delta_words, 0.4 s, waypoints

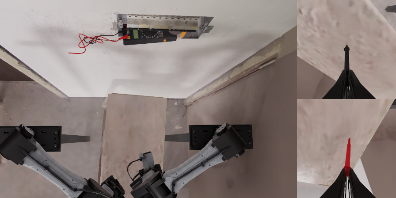R 123 1402 -166, 5 100 -8, 95 -3 30, 7. L -38 1392 -227, 19 98 -7, -60 17 78, 6. Camera 918, 8 99 14, 100 -8 0

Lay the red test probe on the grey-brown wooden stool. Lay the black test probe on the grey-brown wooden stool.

R left 7 down 10 near 17 tipnear 2 cw 3 tipleft 1 close 7 L left 4 down 11 near 8 tipnear 2 cw 6 tipleft 2 close 6
